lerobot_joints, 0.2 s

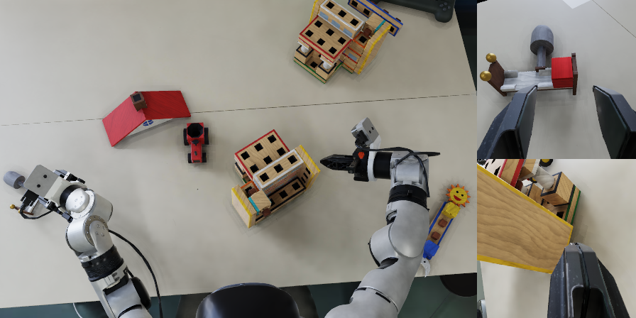R joints -59 -50 45 70 49 30 85, 342 -191 62, 28 85 -46, 57 -53 -63, 0. L joints -31 22 29 1 -41 52 56, 335 380 65, 46 69 -56, 84 -55 2, 45. Camera 69 12 950, 31 -2 -95, -8 -100 0
{"right_j1.pos": -58.7, "right_j2.pos": -49.7, "right_j3.pos": 44.8, "right_j4.pos": 69.6, "right_j5.pos": 49.4, "right_j6.pos": 29.6, "right_j7.pos": 85.4, "right_grip.pos": 0, "left_j1.pos": -31.2, "left_j2.pos": 22.2, "left_j3.pos": 28.9, "left_j4.pos": 1.1, "left_j5.pos": -41.0, "left_j6.pos": 51.6, "left_j7.pos": 56.4, "left_grip.pos": 54}

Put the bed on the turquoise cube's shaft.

{"right_j1.pos": -58.7, "right_j2.pos": -49.7, "right_j3.pos": 44.8, "right_j4.pos": 69.6, "right_j5.pos": 49.4, "right_j6.pos": 29.6, "right_j7.pos": 85.4, "right_grip.pos": 0, "left_j1.pos": -33.1, "left_j2.pos": 22.4, "left_j3.pos": 28.3, "left_j4.pos": 3.7, "left_j5.pos": -39.7, "left_j6.pos": 50.8, "left_j7.pos": 57.3, "left_grip.pos": 55}
